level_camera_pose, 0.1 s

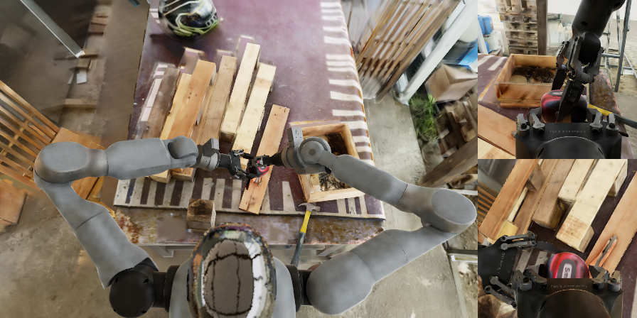R 81 1042 475, -48 84 27, 87 43 24, 83. L 79 1047 460, 85 52 6, 12 -7 -99, 71. Camera 1282, 1 90 43, 100 -1 0
R520761369452584527587543524083 L520762365585552506512493401071

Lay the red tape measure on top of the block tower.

R521761368452584526587542524084 L519761367585552508513494401056
